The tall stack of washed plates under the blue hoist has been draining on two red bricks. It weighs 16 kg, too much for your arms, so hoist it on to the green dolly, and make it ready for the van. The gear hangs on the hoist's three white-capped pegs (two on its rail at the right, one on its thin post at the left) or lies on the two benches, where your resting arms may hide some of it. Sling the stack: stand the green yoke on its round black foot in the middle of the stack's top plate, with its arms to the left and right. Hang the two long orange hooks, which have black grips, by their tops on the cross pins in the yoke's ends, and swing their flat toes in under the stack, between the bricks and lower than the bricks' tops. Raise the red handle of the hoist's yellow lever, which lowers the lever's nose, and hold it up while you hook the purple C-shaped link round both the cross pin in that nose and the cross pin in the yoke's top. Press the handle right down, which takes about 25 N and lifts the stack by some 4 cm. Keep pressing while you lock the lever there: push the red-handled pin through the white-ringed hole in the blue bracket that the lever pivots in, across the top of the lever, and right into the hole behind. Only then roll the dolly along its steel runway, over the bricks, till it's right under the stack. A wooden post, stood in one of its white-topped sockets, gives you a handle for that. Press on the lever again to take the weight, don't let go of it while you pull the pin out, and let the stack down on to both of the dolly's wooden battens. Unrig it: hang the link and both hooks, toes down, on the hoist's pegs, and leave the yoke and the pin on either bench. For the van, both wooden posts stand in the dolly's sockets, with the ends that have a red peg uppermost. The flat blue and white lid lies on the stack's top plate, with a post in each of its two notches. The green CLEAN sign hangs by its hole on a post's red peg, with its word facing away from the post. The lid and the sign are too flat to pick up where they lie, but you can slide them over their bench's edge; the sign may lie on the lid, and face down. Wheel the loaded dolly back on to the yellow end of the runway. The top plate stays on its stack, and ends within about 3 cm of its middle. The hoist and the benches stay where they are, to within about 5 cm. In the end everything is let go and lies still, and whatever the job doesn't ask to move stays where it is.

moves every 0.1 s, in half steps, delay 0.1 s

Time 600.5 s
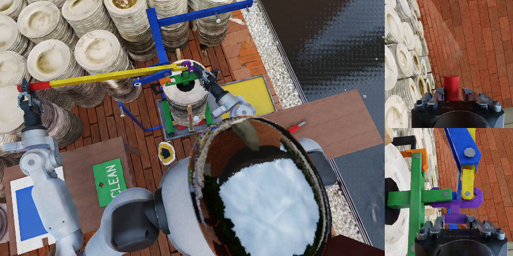C576 R495705372436499577508400505040e608701250 L347672338470500596517402506035e410682185

R529498509
R533500510
R527500506
R524502505
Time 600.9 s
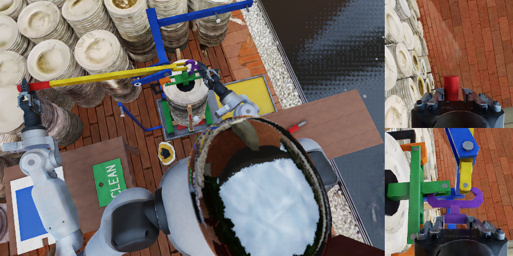C576 R500705374436499577508400505040e611700250 L347672338470500596517402506035e410682185

R513500504
R511500503
R511500503
R515500505
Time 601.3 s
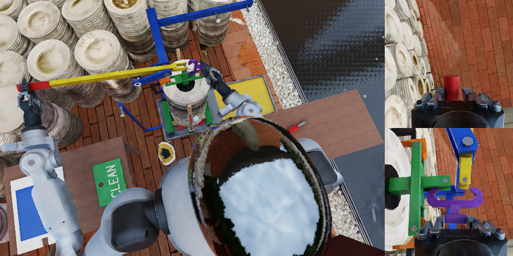C576 R502706374436499577508400505040e612699249 L347672338470500596517402505035e410682185

R513500504
R513500504
R511502503
R508500502
